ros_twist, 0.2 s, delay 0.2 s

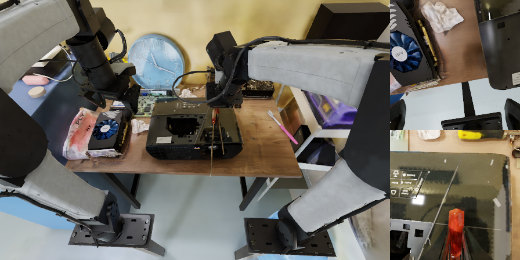R 350 -54 151, 43 15 -89, 14 -99 -10, 14. L 274 232 209, 5 0 -100, -20 -98 -1, 98. Camera -80 -6 548, 63 4 -78, 4 -100 -2

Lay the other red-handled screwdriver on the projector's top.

right_twist: {linear: {x: -0.002, y: -0.003, z: -0.007}, angular: {x: -0.01, y: 0.01, z: 0.00}}
right_gripper: {position: 0.000}
left_twist: {linear: {x: 0.000, y: 0.000, z: 0.000}, angular: {x: 0.00, y: 0.00, z: 0.00}}
left_gripper: {position: 0.098}
